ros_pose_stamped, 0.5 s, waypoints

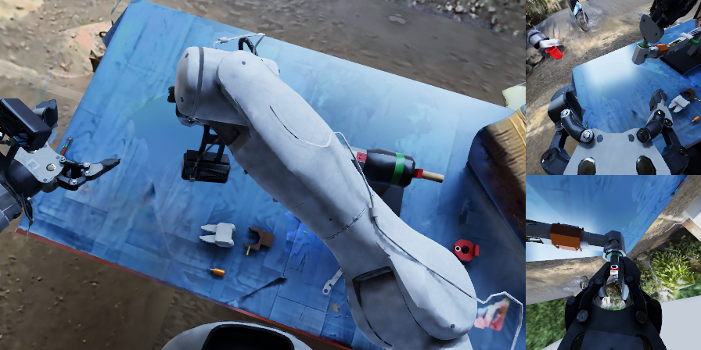R 534 153 237, 31 36 -88, -18 93 32, 13. L 452 306 238, 84 -44 -32, -50 -86 -13, 120. Camera 232 -15 857, 30 5 -95, 17 -98 0
right_pose: {position: {x: 0.5343, y: 0.1532, z: 0.2366}, orientation: {x: -0.063, y: 0.967, z: 0.176, w: 0.174}}
right_gripper: {position: 0.0129}
left_pose: {position: {x: 0.4525, y: 0.3058, z: 0.2378}, orientation: {x: 0.772, y: -0.248, z: 0.576, w: 0.099}}
left_gripper: {position: 0.1195}

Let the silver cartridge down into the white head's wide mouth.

right_pose: {position: {x: 0.5350, y: 0.1534, z: 0.2356}, orientation: {x: -0.066, y: 0.967, z: 0.176, w: 0.171}}
right_gripper: {position: 0.0000}
left_pose: {position: {x: 0.4525, y: 0.3060, z: 0.2378}, orientation: {x: 0.772, y: -0.248, z: 0.577, w: 0.098}}
left_gripper: {position: 0.1201}
